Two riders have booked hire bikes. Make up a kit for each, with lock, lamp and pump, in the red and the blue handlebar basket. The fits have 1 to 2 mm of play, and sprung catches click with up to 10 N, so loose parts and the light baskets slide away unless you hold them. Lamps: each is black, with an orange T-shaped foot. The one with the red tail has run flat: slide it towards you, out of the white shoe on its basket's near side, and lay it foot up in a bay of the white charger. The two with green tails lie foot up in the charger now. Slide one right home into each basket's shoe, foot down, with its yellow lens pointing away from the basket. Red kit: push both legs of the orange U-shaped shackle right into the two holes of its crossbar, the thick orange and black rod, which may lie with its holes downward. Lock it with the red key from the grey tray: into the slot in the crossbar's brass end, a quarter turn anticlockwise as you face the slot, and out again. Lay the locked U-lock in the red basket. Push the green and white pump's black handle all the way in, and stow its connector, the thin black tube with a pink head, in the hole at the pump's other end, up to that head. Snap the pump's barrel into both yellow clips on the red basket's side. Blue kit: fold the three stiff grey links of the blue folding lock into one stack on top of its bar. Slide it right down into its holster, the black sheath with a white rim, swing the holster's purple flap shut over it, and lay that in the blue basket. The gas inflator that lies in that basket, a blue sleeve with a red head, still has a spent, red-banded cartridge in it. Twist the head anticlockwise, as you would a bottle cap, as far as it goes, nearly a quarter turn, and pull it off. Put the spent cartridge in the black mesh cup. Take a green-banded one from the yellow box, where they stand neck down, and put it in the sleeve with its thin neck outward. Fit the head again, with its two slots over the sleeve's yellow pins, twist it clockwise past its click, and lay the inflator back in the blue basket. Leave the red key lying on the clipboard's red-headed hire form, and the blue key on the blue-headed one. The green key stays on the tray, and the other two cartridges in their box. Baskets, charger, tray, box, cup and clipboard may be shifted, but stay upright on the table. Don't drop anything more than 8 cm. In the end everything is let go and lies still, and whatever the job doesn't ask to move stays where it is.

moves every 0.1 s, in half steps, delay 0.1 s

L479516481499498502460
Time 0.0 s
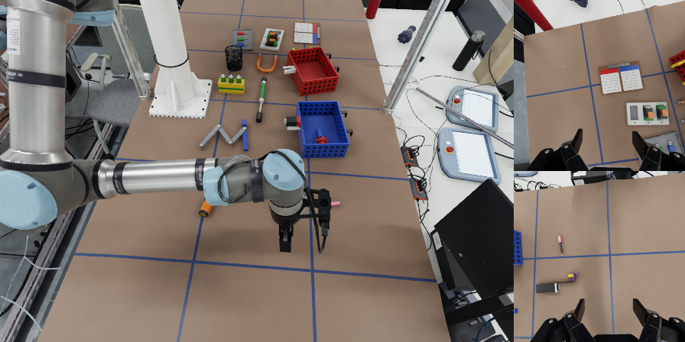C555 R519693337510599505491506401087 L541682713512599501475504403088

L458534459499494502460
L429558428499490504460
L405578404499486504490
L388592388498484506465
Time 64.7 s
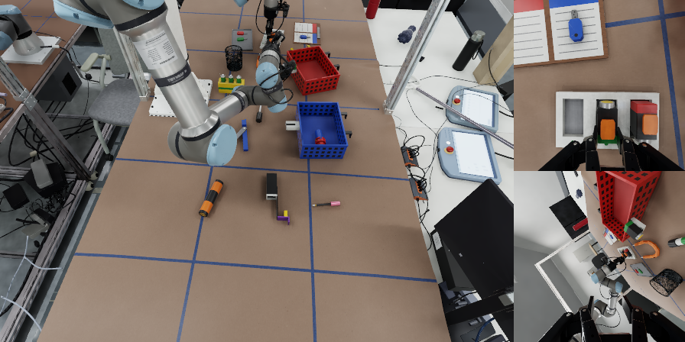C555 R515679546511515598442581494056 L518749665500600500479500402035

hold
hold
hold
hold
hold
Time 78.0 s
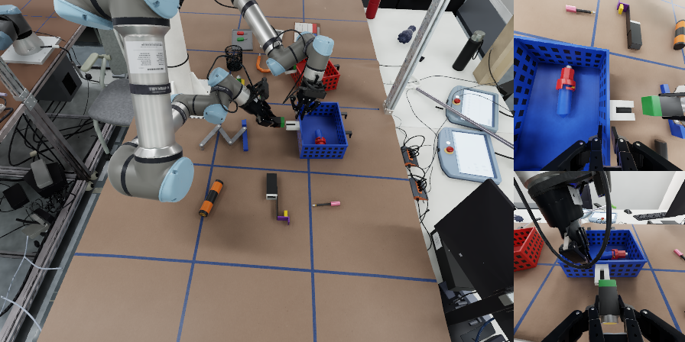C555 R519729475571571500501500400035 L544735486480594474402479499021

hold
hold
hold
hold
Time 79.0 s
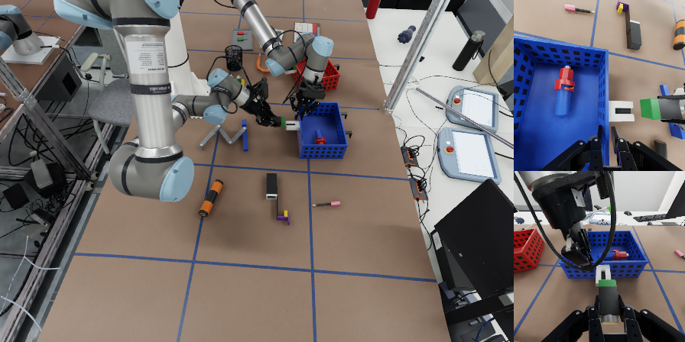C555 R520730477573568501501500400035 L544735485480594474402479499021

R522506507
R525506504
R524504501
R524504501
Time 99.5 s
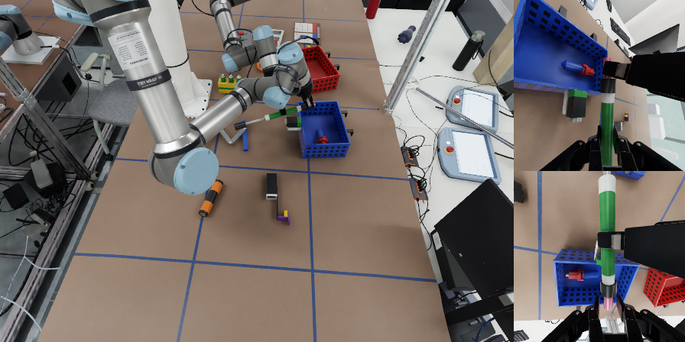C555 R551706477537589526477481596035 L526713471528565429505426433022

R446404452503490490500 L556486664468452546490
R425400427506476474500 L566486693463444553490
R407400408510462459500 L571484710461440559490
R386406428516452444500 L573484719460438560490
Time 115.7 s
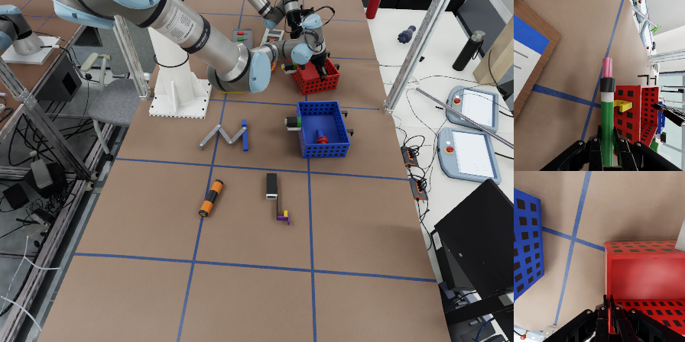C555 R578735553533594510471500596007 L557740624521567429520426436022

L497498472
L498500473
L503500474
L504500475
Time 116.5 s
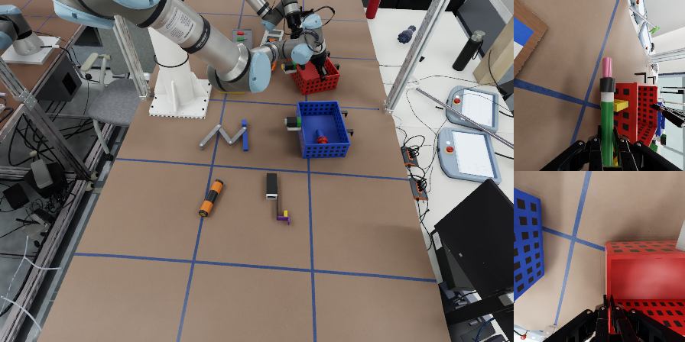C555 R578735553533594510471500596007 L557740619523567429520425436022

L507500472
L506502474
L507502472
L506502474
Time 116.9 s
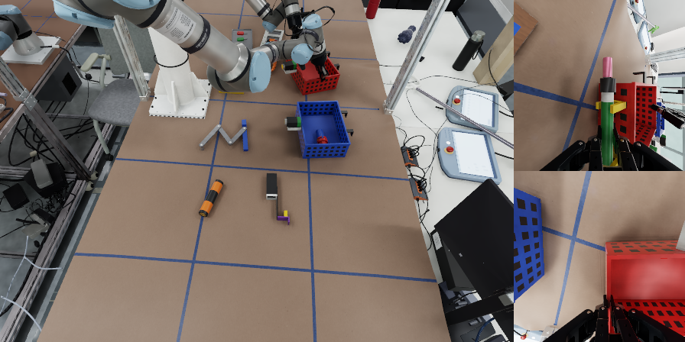C555 R578735553533594510471500596007 L558740616523567429520425437022

L503502480
L501502486
L502502491
L501500493
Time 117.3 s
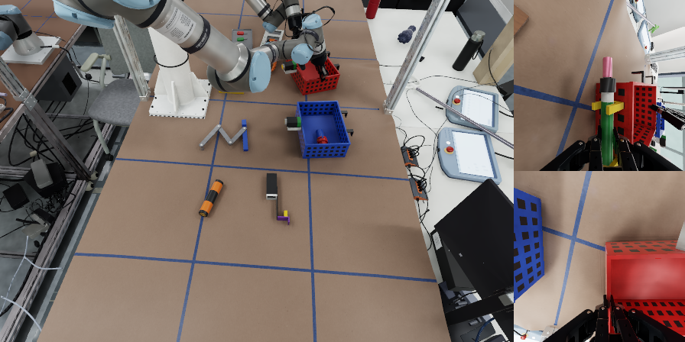C555 R578735553533594510472500596007 L559740614522567429520426436022

L501500493
L501500493
L501500493
L501500493
R497500500500500500524 L500500497500500500514
R497500500500500500524 L500500500500500500508
R497500500500500500524 L500500500500500500508
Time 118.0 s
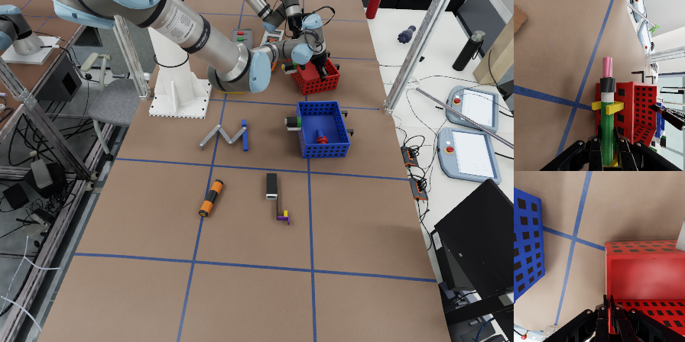C555 R578735552533594510472500596011 L559740614523567429520426436022

R497500500500500500524 L500500500500500500508
R492468497499500502517 L493480522500500500508
R487436494 L485458544
R459422468499494502500 L466430549507504501500
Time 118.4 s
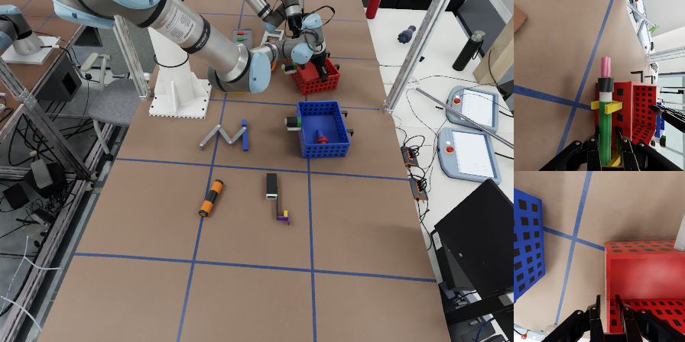C555 R577733553533594510471500596031 L558739615522567429520425436030

R437416437498492503500 L448408546517508501500
R407436398495486503500 L427406511530514501500
R380458369493482505500 L412408479542520502500
R363476348493478505500 L397430449550524504500
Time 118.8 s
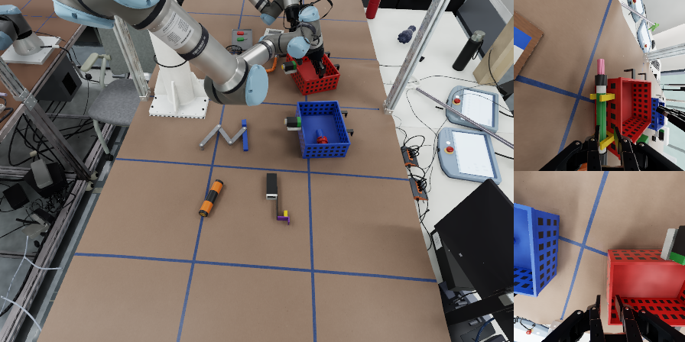C555 R569724545531595510468501595031 L552729619520572434518431430030

R351488338492476507500 L387450430557528505500
R343496334492476507500 L377472417562530506500
R341498333492476507500 L370486412565532508500
R341500330492474507500 L366496409568534508500
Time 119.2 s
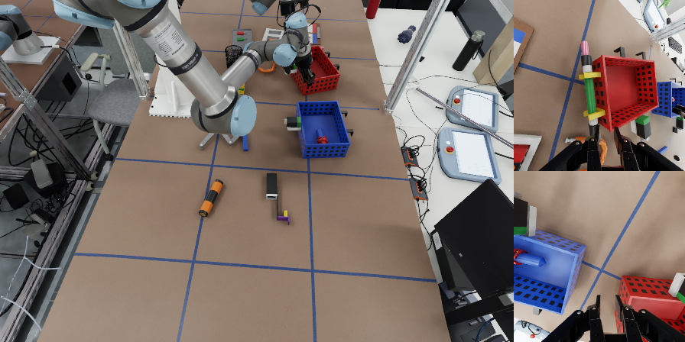C555 R551723525528596509458503591031 L539723610512587451510450414030

R341500330492474507500 L363504406571536508500
R342500329492474507500 L361534405571536508500
R344500327492474507500 L361564405571536508500
R346500327492474507500 L380582417562532506500
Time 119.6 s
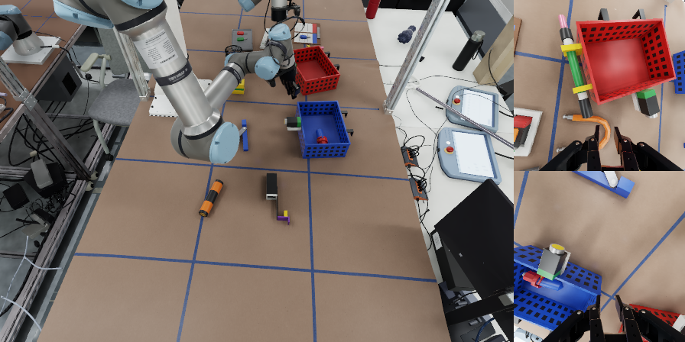C555 R533724505524597509449505586031 L523726598504597477498477403030

R349502324492474507500 L395592429553528504500
R352502323491472508500 L426572451536520503500
R356504321491472508500 L452550470523512503500
R357504320491472508500 L474530484513506503500
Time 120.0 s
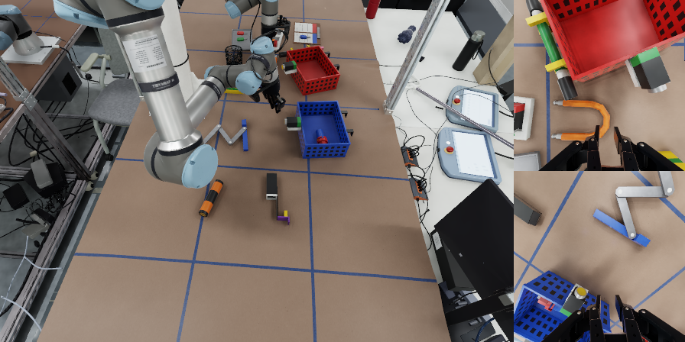C555 R514724483520598508439506579031 L512735590501600497488497401030

R359504321494472508500 L486516492507504501500
R360504320494472508500 L492508497
R360504320494472508500 L496506499
R362506316493470509500 L497504500
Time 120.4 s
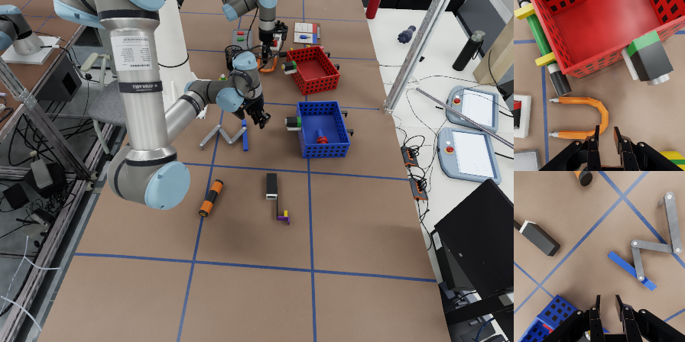C555 R497725461516598507430506572031 L510737589500600500487500401030

R365510316493468509500
R370516313491466511500
R375522311491464511500
R380528307491462511500
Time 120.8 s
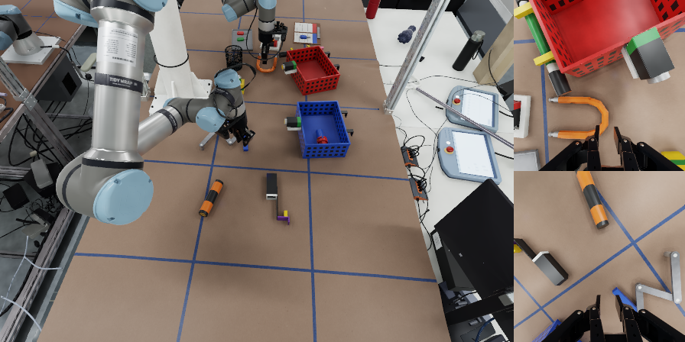C555 R481727439511599505421506561031 L510737589500600500486500401030

R385534304490460513500
R392538302492458514500
R394544299490458515500
R407542318492462514500
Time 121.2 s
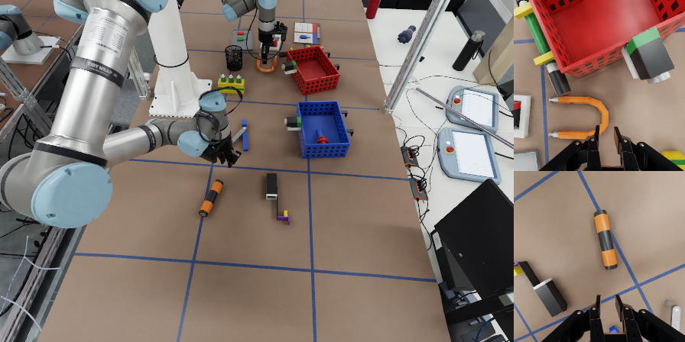C555 R468731416505600503412503547031 L510737589500600500486500401030

R417538337493466512500
R441526384495476509500
R463518425496484505500
R480510458498490503500
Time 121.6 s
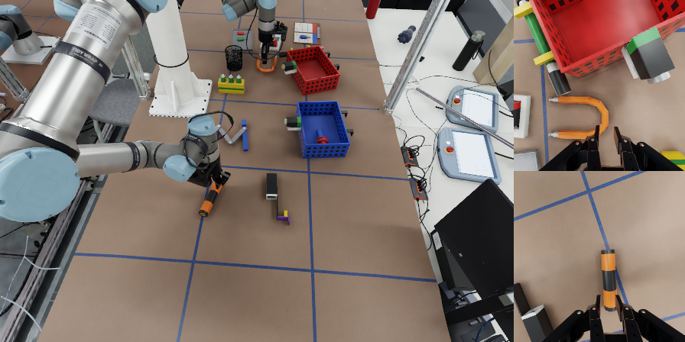C555 R459736397500600500406500535031 L510737589500600500487500401030

R489506478
R496502489
R498502493
hold
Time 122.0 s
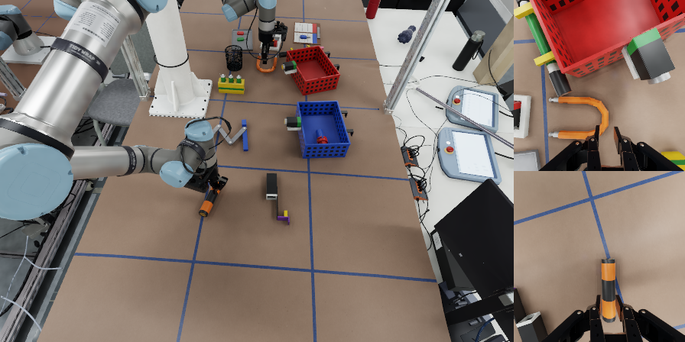C555 R458736395500600500406500533031 L510737589500600500487500401030

hold
hold
hold
hold
R498526506501502498526 L500526500500500500512
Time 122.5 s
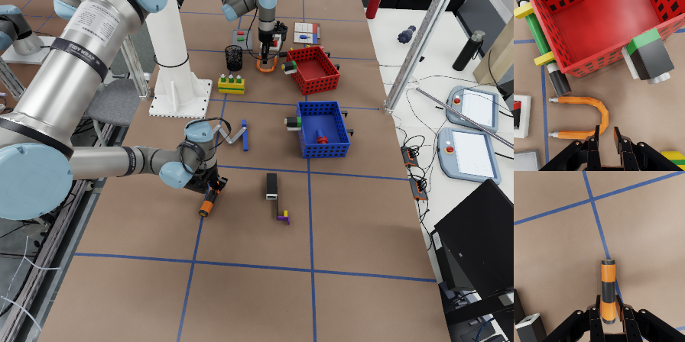C555 R458736395499600500406500533031 L510737589500600500487500401030

R494554508501502498526 L502552501500500500512
R493576509501502498526 L500576500500500500512
R493592509501502498526 L500592500499500502512
R494586508500502500515 L498586499499500502508
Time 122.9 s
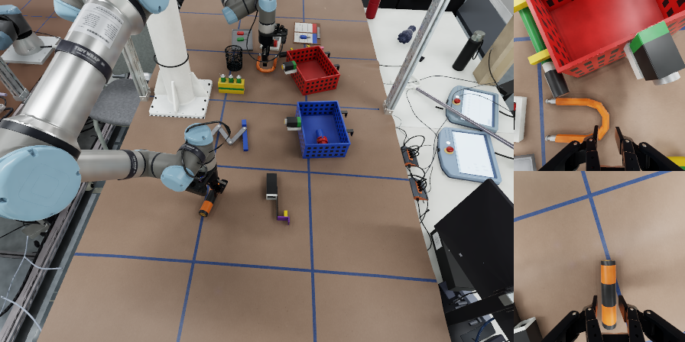C555 R457743395500600500406500534058 L511743589501600500487500401043

R496576505 L498576499
R498552506 L497554500
R499532504 L497536500
R499518504 L497520500
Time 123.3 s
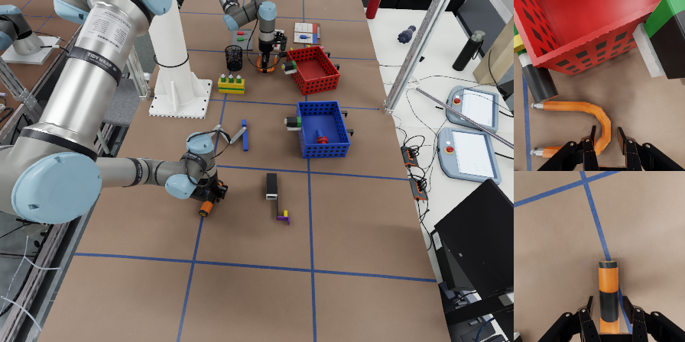C555 R457751396500600500406500534058 L511751589500600500487500401043

R500510503 L497512500
R500504503 L498506499
L498504499
L498504499
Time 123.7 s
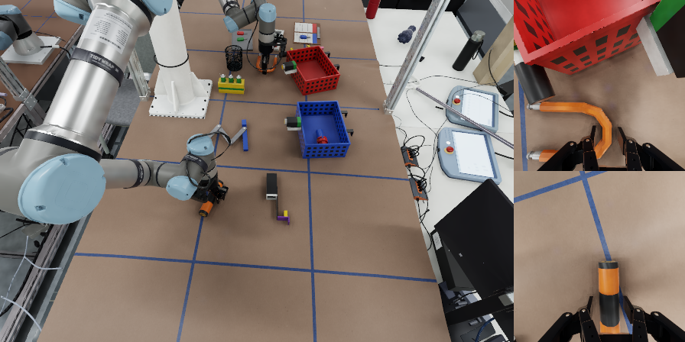C555 R457752396500600500406500534058 L511752589500600500487500401043

hold
hold
hold
hold
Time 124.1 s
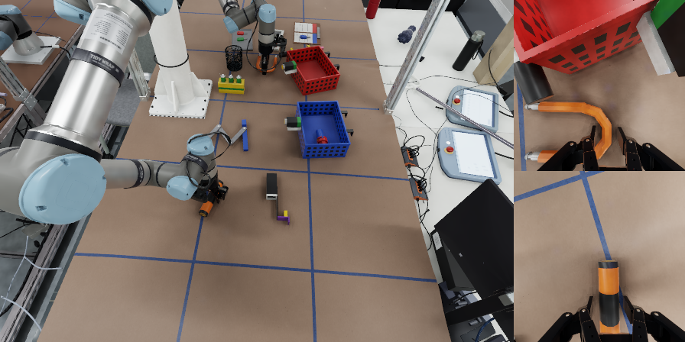C555 R457752396500600500406500534058 L510753589500600500487500401043

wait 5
R500502497500500500460 L500498500501500498460
R498502499500500500460 L500498500501500498460
R500502500500500500460 L500498500500500500460
hold
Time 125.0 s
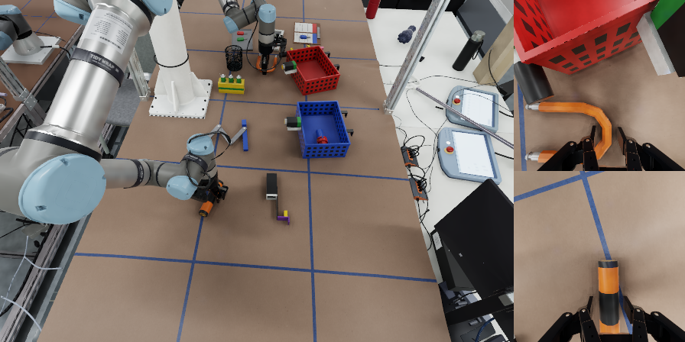C555 R457752396500600500406500534046 L511753589500600500487500401036

R500500500500500500460 L500500500500500500464
R500500500500500500464 L500500500500500500481
R500500500500500500464 L500500500500500500484
R500500500500500500464 L500500500500500500484
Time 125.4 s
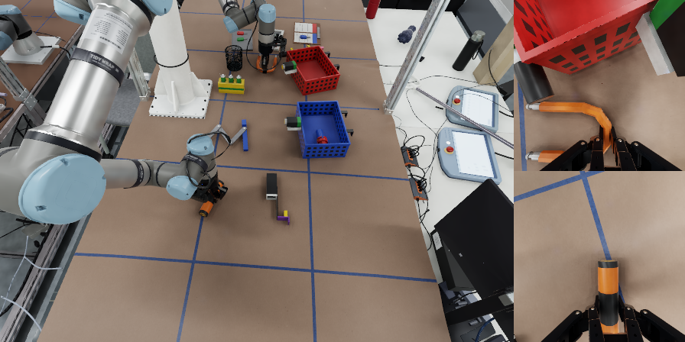C555 R457752396500600500406500534035 L510752589500600500487500401017

L500500500500500500484
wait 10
R500474500 L500472500
R500446500 L500444500
R507424523502498494490 L507416491500486500490
R514410544504496488490 L517394482500472500490
R531416593507490472490 L529388464500444500490
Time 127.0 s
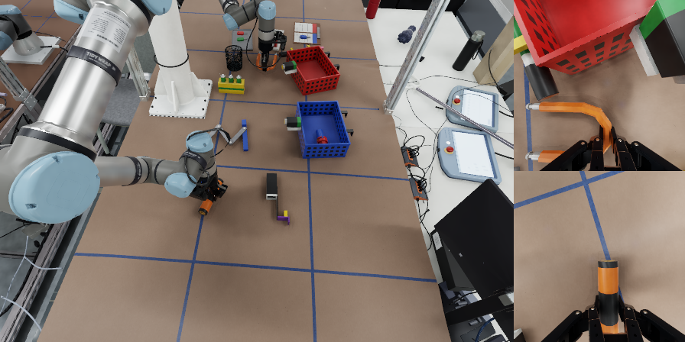C555 R457746397501600500406501534035 L511746589500600500489500401017

R545424636508486461490 L538386446500422500490
R555434672511482450490 L545388434500406500490
R562438695514482444490 L551390426500396500490
R565440710516480441490 L554396423503392500490
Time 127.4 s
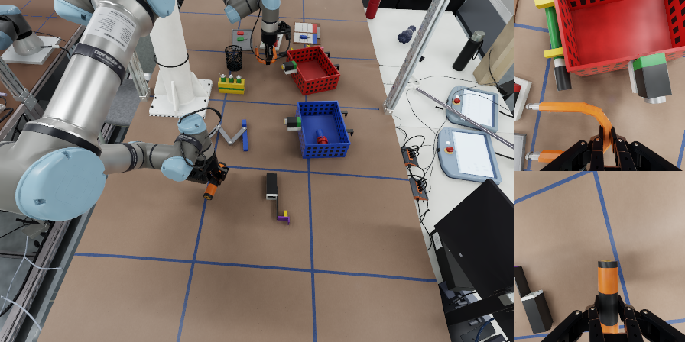C555 R462737413518598504405516528035 L515732582500600500522500402017

R567440717516480438490 L555402421504388501490
R566440719516480438490 L555414421509388502490
R565440720516480438490 L554428423512388504490
R565440720516480438490 L553446424516388505490
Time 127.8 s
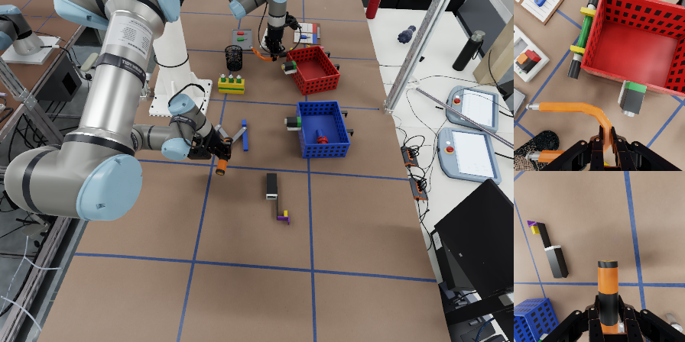C555 R471731438541590512410538522035 L521721572499600502563502422017

R565438720516480438490 L553460424519388508490
R565438720516480438490 L551478426523390510490
R565440718516480438490 L551490426526390513490
R565440718514480437490 L550504427530392516490
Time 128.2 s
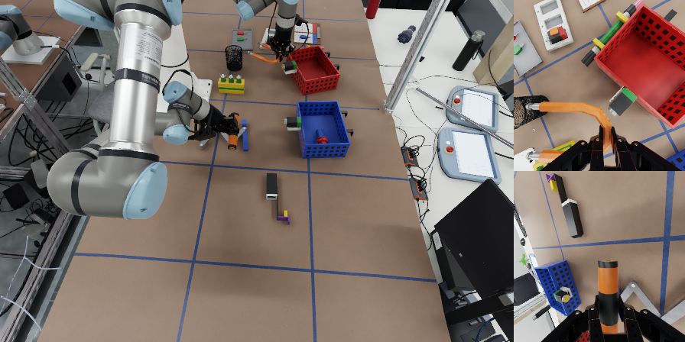C555 R479724464561576522421559518035 L527717563493599509591510459017

R565440718516480438490 L550514427532392518490
R565440718514480437490 L549522429533392519490
R565438718514480437490 L549526429535394520490
R564438715513482439490 L538524430532402521490
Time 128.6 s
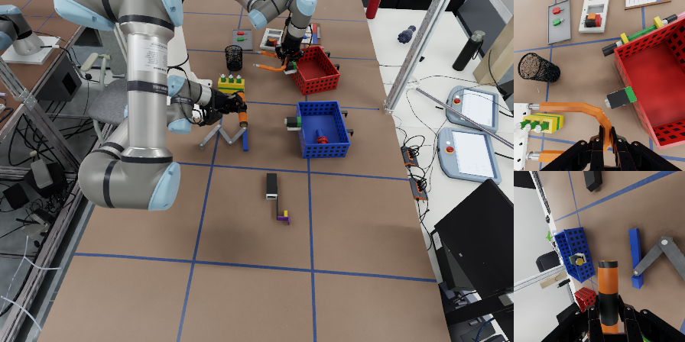C555 R487718491576556533437576515035 L533720554480597516598520504017

R566438713515482440490 L528520430531408519490
R559444690512484446490 L499508438522434515490
R553448668511486450490 L474496443515454510490
R539462618507490465490 L471492462509474505490
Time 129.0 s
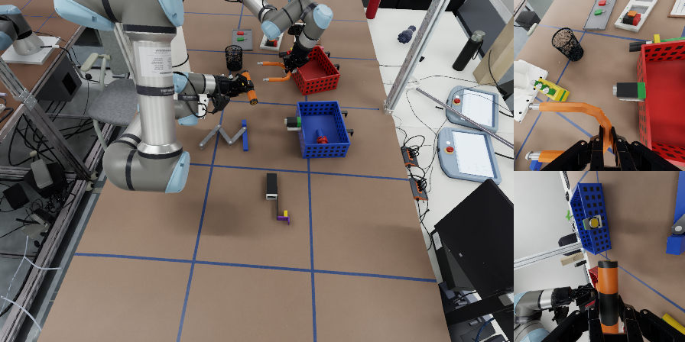C555 R494711515584535542456588516035 L535722546467593517589524540017

R524474576506494477490 L474492474503486502490
R513484541503498487490 L481496485502494501490
R507490521502498494490 L489498491
R504494511 L494498495
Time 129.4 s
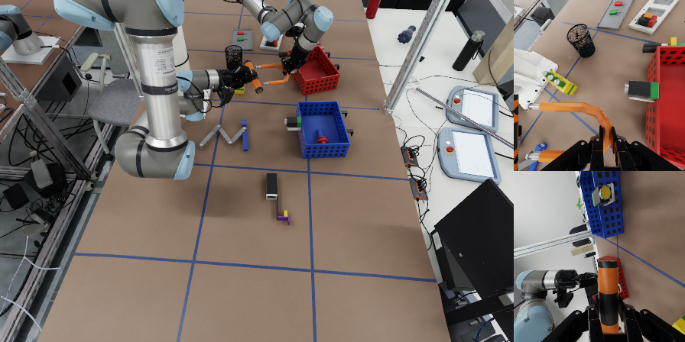C555 R497709524586526545464592516035 L532721543465592517586524545017

R503496505 L497500498
R503496502
R502498501
hold
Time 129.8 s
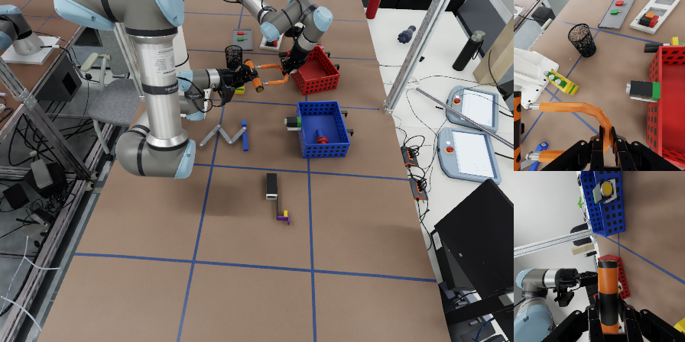C555 R497708525586525545464592517035 L532721543465592517586524545017

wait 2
L501494496
L500488490502502501490
L497486488
L494486488
L490490490
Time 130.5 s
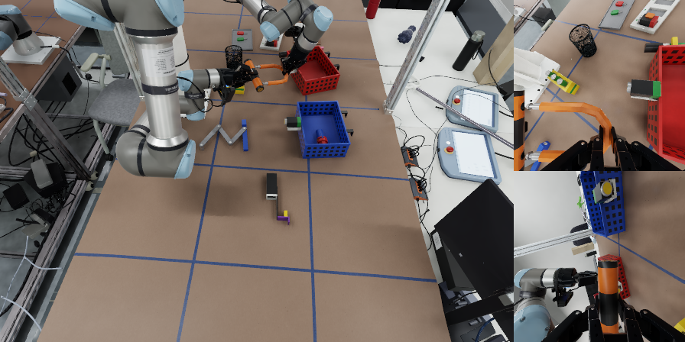C555 R497708525586525545464592517035 L531719542465592517586525545017

L487492490
L486494492
L483494492
L482494491
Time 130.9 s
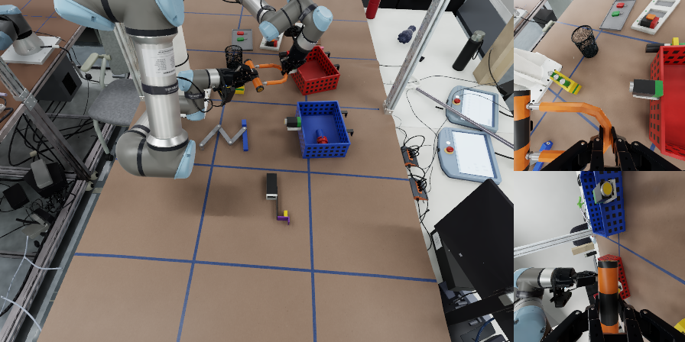C555 R497708525586525545464592517035 L530718541465592518586525545017

L476494489
L471494485
L467492481
L500500500500500500490
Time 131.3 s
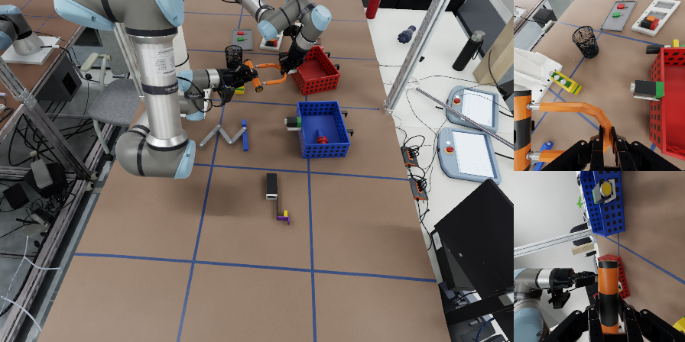C555 R497708525585525545464592517035 L529718540465592518586524545017

L500500500
R504498501
R504498501
R506498502
R506498502 L503506502500500503490
R504500501 L506510505498500506490
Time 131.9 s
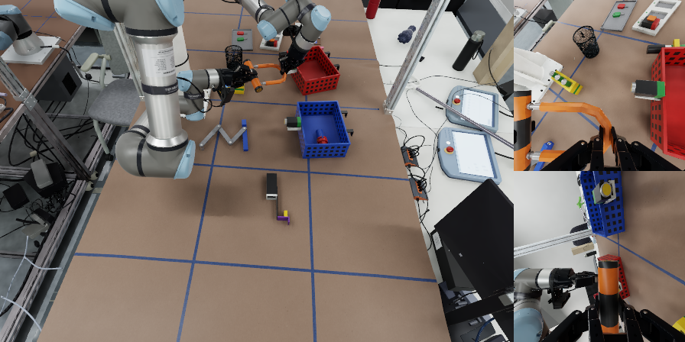C555 R497708525586525545464592517035 L529718540465592518586524545017

L509516507497500510490
L513518510497498513490
L514514508497498510490
L512510507498498506490
